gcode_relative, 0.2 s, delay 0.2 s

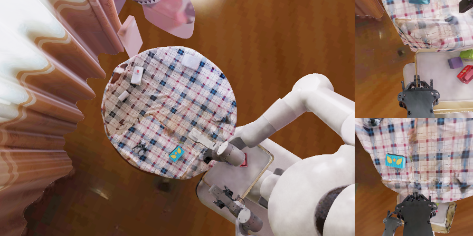R 296 16 57, 24 14 -96, -1 -99 -14, 0. L 145 136 -23, 46 -4 -89, -10 -100 0, 3. Camera 397 72 1423, 6 -9 -99, -85 -53 -1

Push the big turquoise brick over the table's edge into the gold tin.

T1 G91 G1 X25.3 Y9.3 Z-1.7 A0.0 B-1.7 C-1.6 S0.0
T2 G91 G1 X0.0 Y0.0 Z0.0 A0.0 B0.0 C0.0 S0.0
